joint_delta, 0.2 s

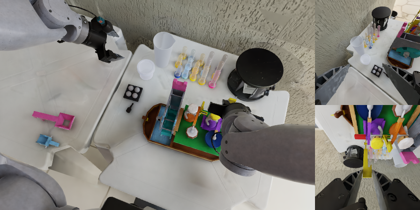R joints 43 -65 -61 -133 -26 29 41, 419 -109 300, 70 5 -71, -4 100 3, 21. L joints -46 -39 82 -90 -83 -1 -30, 499 299 289, 45 -42 -79, -81 -56 -16, 82. Camera 100 12 897, 37 13 -92, 34 -94 0

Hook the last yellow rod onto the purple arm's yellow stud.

R494497499502498505500479 L500500500500500500500501
